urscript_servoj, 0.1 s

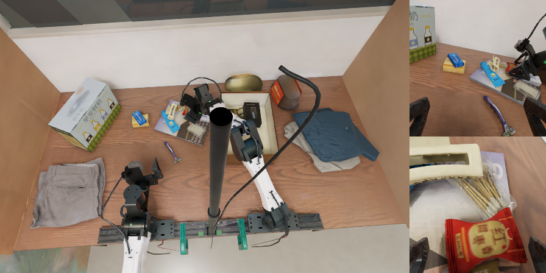R joints 26 151 126 -26 -18 -35, 562 70 45, 41 52 -75, 88 -45 17, 93. L joints -3 2 0 -7 -3 -12, 239 250 173, 99 1 -16, 4 -98 19, 94. Camera -104 18 1007, 47 -2 -88, -6 -100 -2
servoj([0.4529, 2.6418, 2.1981, -0.4526, -0.3108, -0.6081]) # right
rq_move(3) # right
servoj([-0.0521, 0.0322, 0.0039, -0.1303, -0.0478, -0.2048]) # left
rq_move(0) # left

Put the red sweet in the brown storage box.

servoj([0.4573, 2.6798, 2.2659, -0.4911, -0.2948, -0.5890]) # right
rq_move(1) # right
